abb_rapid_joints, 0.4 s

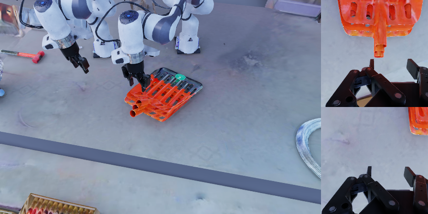R joints -7 1 2 -113 5 106 32, 524 -326 303, -13 10 -99, 63 77 0, 66. L joints -19 39 -18 -63 12 101 2, 645 -59 280, 1 1 -100, 62 79 1, 66. Camera 1358 -15 1011, -63 5 -78, 8 100 0
T_ROB_R: MoveAbsJ [-6.9,0.6,2.4,-112.7,5.2,106.2,32.0], vmax, fine, tool0;
T_ROB_R: g_MoveTo 65.8;
T_ROB_L: MoveAbsJ [-18.5,38.9,-17.7,-63.1,12.4,101.0,2.0], vmax, fine, tool0;
T_ROB_L: g_MoveTo 65.6;

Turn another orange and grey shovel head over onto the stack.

T_ROB_R: g_MoveTo 66.4;
T_ROB_L: MoveAbsJ [-18.4,38.7,-17.8,-63.6,11.5,100.7,3.2], vmax, fine, tool0;
T_ROB_L: g_MoveTo 65.8;
